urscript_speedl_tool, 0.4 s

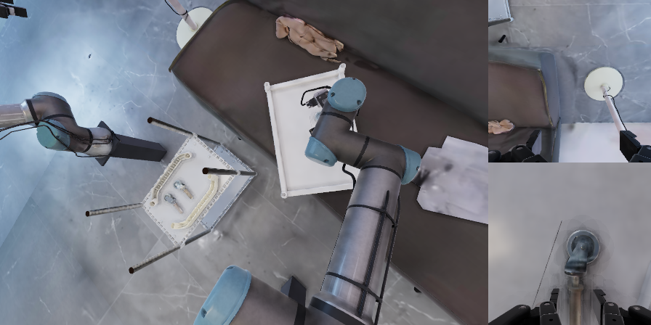R 49 810 167, -8 100 -5, 89 9 44, 41. L -790 352 490, 31 88 36, -77 1 64, 87. Camera 875, -31 95 7, 95 31 0

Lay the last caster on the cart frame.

speedl(in_tool([0.000, 0.000, 0.009, 0.00, 0.00, 0.00]), a=5) # right
rq_move(137) # right
speedl(in_tool([0.000, 0.000, 0.000, 0.00, 0.00, 0.00]), a=5) # left
rq_move(0) # left
